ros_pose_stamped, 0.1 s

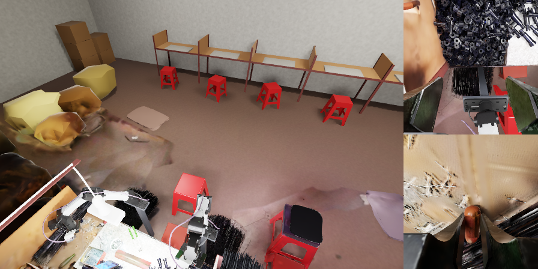R 350 -594 -9, 10 17 -98, 74 -67 -3, 20. L 278 351 310, 51 1 -86, -3 -100 -3, 87. Camera 534 513 1500, -69 -28 -67, -38 93 0
right_pose: {position: {x: 0.3505, y: -0.5941, z: -0.0094}, orientation: {x: -0.910, y: -0.402, z: -0.082, w: 0.055}}
right_gripper: {position: 0.0202}
left_pose: {position: {x: 0.2785, y: 0.3513, z: 0.3102}, orientation: {x: -0.965, y: 0.017, z: -0.262, w: 0.009}}
left_gripper: {position: 0.0870}

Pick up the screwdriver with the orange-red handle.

right_pose: {position: {x: 0.3553, y: -0.5929, z: -0.0037}, orientation: {x: -0.908, y: -0.405, z: -0.092, w: 0.052}}
right_gripper: {position: 0.0000}
left_pose: {position: {x: 0.2784, y: 0.3513, z: 0.3103}, orientation: {x: -0.965, y: 0.017, z: -0.262, w: 0.009}}
